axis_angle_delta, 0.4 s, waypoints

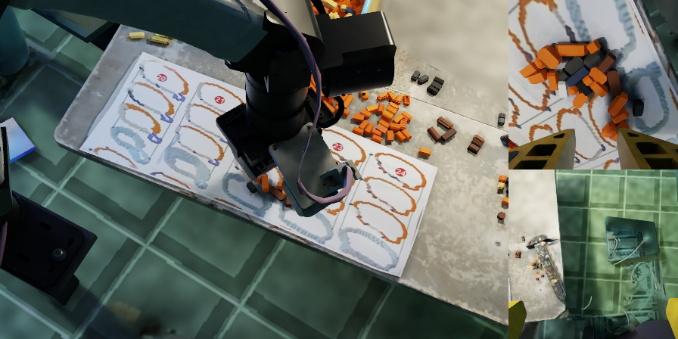R 279 -354 316, 50 1 -87, 0 -100 -1, 94. L 202 69 40, 0 0 -100, -88 48 0, 28. Camera -101 -71 717, 37 20 -91, 47 -88 0

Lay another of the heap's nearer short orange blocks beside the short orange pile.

right position: 0.0 0.0 0.0
left position: -1.3 1.9 -0.3; rotation: -0.24 -0.28 -0.93 9.1; gripper: 2.8
